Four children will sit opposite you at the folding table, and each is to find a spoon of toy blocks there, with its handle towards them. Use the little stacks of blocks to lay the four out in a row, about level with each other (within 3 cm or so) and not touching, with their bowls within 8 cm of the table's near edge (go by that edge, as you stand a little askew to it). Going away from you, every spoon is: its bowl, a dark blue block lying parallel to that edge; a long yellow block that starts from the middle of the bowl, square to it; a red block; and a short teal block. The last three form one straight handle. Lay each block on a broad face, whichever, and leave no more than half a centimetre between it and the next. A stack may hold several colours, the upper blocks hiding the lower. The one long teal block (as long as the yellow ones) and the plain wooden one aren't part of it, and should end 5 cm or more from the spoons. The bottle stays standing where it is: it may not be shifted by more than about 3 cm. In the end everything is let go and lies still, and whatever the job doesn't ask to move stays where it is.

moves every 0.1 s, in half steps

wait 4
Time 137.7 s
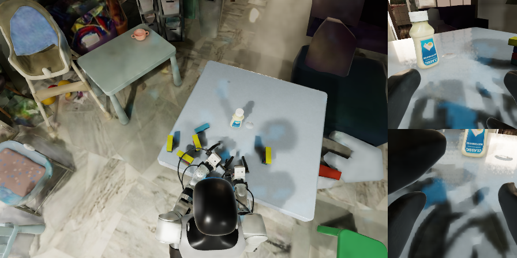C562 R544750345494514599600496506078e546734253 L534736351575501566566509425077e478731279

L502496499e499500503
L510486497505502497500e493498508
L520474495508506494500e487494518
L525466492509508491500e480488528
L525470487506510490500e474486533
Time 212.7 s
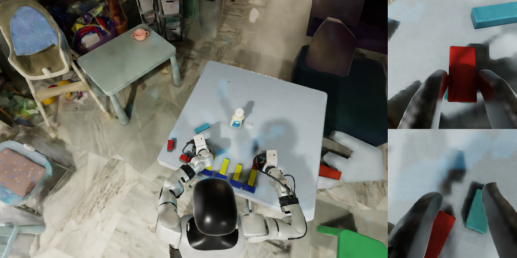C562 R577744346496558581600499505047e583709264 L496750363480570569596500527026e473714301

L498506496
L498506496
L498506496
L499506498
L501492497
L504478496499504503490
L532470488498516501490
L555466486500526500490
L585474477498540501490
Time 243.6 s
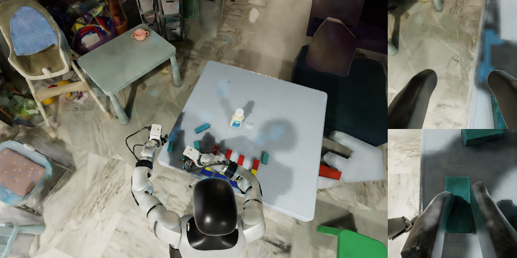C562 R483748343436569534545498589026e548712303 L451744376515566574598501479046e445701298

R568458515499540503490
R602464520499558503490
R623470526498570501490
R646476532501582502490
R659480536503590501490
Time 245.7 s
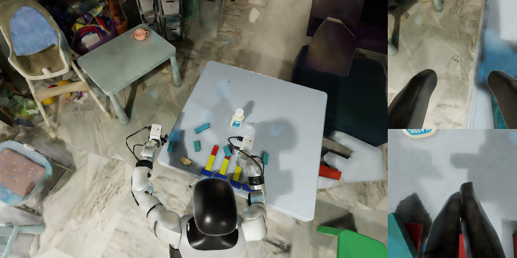C562 R556745359521569570596500472005e560723289 L451744376515566574598501479046e445701298

R430484486501438497540
R409486479498420496540
R412490477498426496529
R424496478496438497510
R455498487497464499500
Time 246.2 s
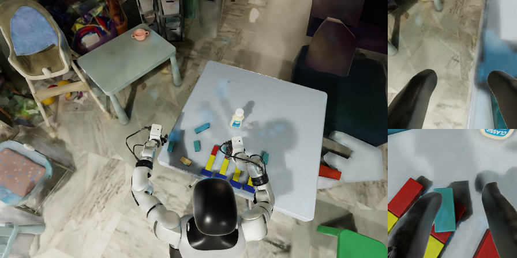C562 R539742357487569572598499519047e565719289 L451744376515566574598501479046e445701298

R483502493497484499500
R496504496
hold
hold
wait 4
R500510500
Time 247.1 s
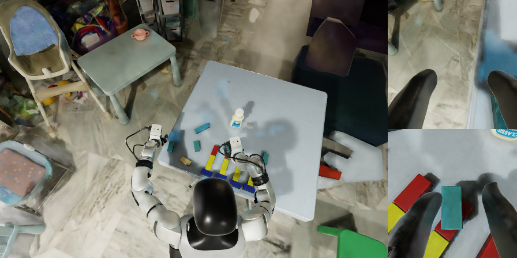C562 R537742356484569570597499524048e566718289 L451744376515566574598501479046e445701298

R499520498
R499534498
R496544497502500499500
R495540498
R497534499
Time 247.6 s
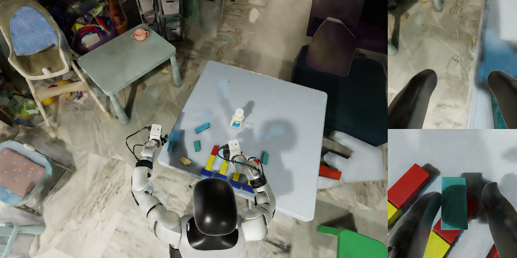C562 R537749355484569571597498524048e566720287 L451744376515566574598501479046e445701298

R497520499500500500460
R500510500500500500460
R499506498498500501467
R499504498498500501475
R499504498498500501475
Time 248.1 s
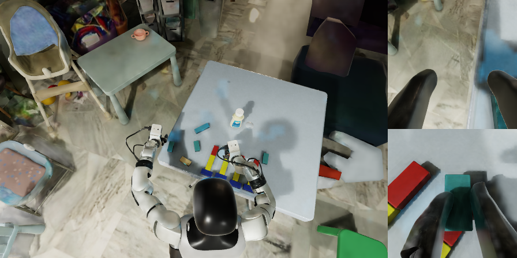C562 R537750355483569571597498525026e566720287 L451744376515566574598501479046e445701298

R499504498500500500475
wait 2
R501504497
R501504497
R501490497
R504478498497502499490
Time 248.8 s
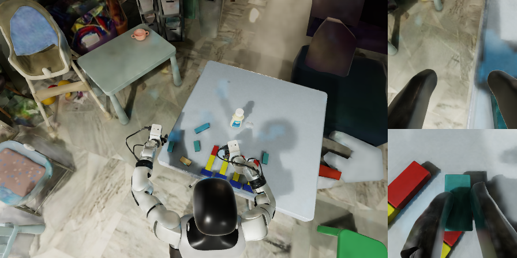C562 R537750355484569570597498525026e566721287 L451744376515566574598501479046e445701298

R526468503498520501490
R547462510501538502490
R570472514502558504490
R589484516501568502490
R593500516501570502490
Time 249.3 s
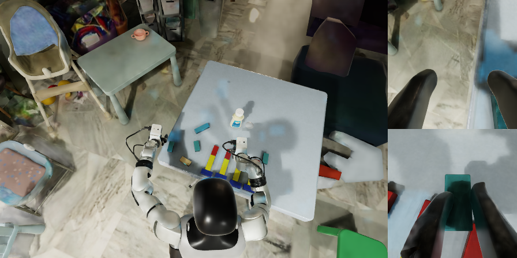C562 R550745357509569572599498490026e562722287 L451744376515566574598501479046e445701298

R589510516500568500490
R562514511502548499490
R540516509502530499490
R518508504502514499490
R507506501
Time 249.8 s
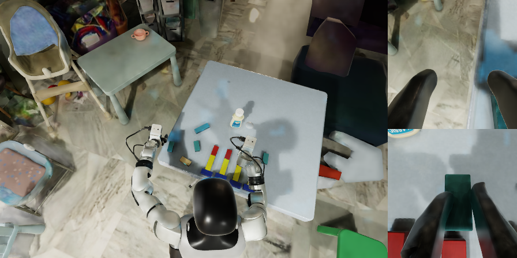C562 R561748359528569567593498463026e560724288 L451744376515566574598501479046e445701298

hold
hold
hold
R496506500
R492512497
R493520495
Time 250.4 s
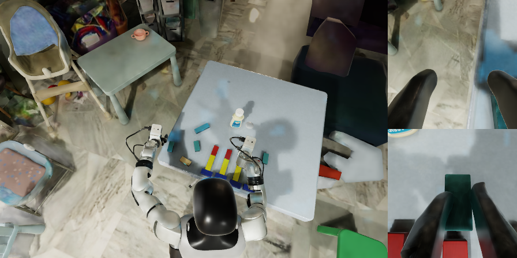C562 R561749359529569566592498462026e559724288 L451744376515566574598501479046e445701298

R492526493
R493522490
R492520488
R494512492
R493508495
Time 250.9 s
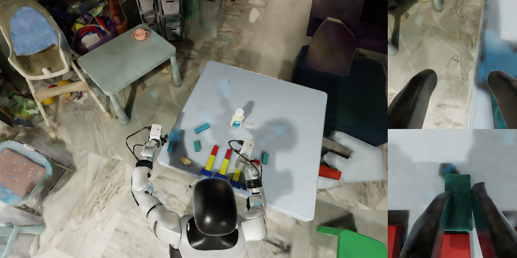C562 R560754357529569566592498461026e559726285 L451744376515566574598501479046e445701298

R494504496
R495502498
R496500500503498501517
R496500500503498501517
R497488499502498499514
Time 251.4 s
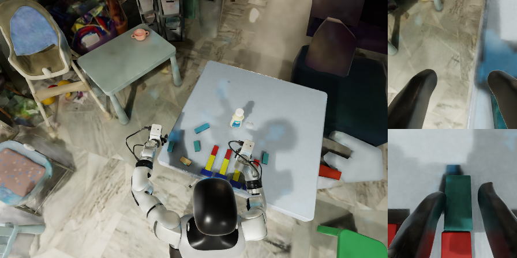C562 R560754357529569567592499462040e559726285 L451744376515566574598501479046e445701298

R497478499
R478466500500492500500
R458454505501486502500
R419458512500474500500
R388466514498464501500
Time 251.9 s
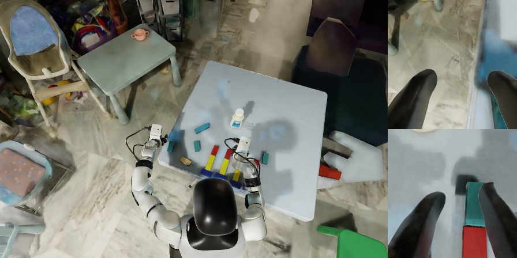C562 R551746358522568570596499471041e556725288 L451744376515566574598501479046e445701298

R360480515497454499500
R346490515499450498500
R339502514498448496507
R340508516498448496507
R355512515498452496500
